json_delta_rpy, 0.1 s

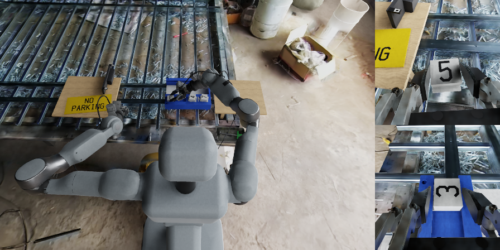R 637 102 151, -3 77 -64, 100 3 -1, 48. L 527 390 171, 76 13 -64, 18 -98 2, 43. Camera -197 8 1206, 51 -1 -86, 2 -100 3

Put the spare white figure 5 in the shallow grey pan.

{"right": {"position": {"x": -0.2, "y": 0.3, "z": 0.3}, "grip": 0.49}, "left": {"position": {"x": -1.0, "y": -10.8, "z": -0.3}, "rotation": {"roll": 0.1, "pitch": -0.3, "yaw": -1.4}, "grip": 0.00}}
